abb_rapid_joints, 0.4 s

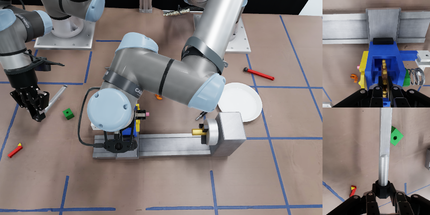R joints 69 -86 140 -172 -73 181, 513 -348 99, 50 11 -86, 25 93 27, 27. L joints -113 -133 -55 -105 80 -22, 542 -55 154, -42 -1 -91, 2 -100 0, 10. Camera 869 17 792, -49 6 -87, 2 100 5
T_ROB_R: MoveAbsJ [68.8,-86.0,139.7,-171.5,-72.8,181.4], vmax, fine, tool0;
T_ROB_R: g_MoveTo 27.4;
T_ROB_L: MoveAbsJ [-113.3,-132.8,-55.3,-105.0,80.2,-22.4], vmax, fine, tool0;
T_ROB_L: g_MoveTo 10.2;

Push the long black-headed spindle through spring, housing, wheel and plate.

T_ROB_R: MoveAbsJ [76.0,-85.8,138.4,-175.6,-84.2,212.1], vmax, fine, tool0;
T_ROB_R: g_MoveTo 0.0;
T_ROB_L: g_MoveTo 0.0;
